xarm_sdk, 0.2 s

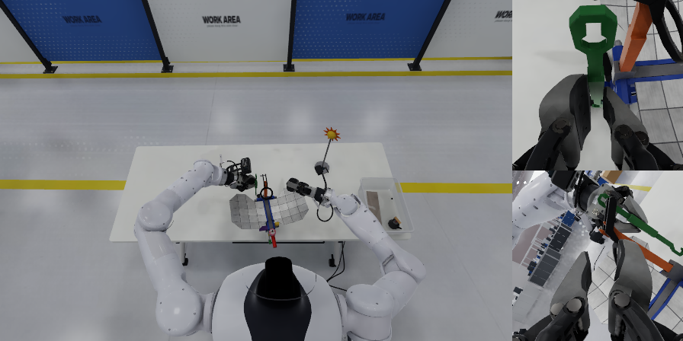R 509 -75 318, 34 93 12, 59 -11 -80, 22. L 546 76 250, 10 -84 -53, -99 -12 -1, 10. Camera -94 26 1335, 55 3 -84, 2 -100 -3
right.set_servo_cartesian([508.8, -75.2, 318.3, -81.8, -36.1, -24.7])
right.set_gripper_position(157)
left.set_servo_cartesian([546.3, 76.0, 249.7, -179.3, -57.8, -83.9])
left.set_gripper_position(73)

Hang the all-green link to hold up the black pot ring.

right.set_servo_cartesian([508.7, -75.2, 318.0, -81.7, -36.2, -24.8])
right.set_gripper_position(163)
left.set_servo_cartesian([545.5, 68.3, 250.9, -182.0, -58.2, -80.6])
left.set_gripper_position(0)
